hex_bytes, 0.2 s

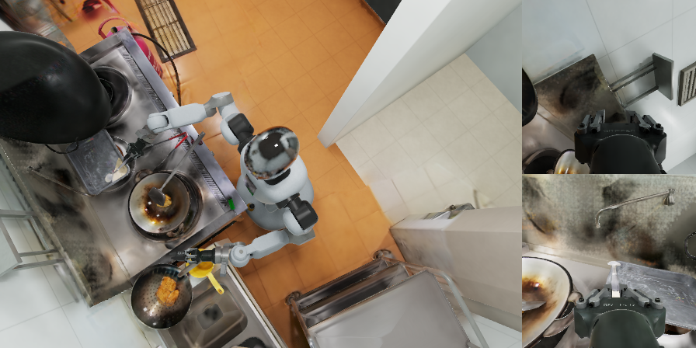R -725 1401 331, -70 38 -61, -69 -14 71, 14. L -388 1234 -131, -99 -13 0, 11 -87 48, 41. Camera 1754, 0 98 19, 100 0 0

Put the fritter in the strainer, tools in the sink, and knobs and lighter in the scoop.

95159F8578DC9197A5FFF65789C9DA8567068119B6
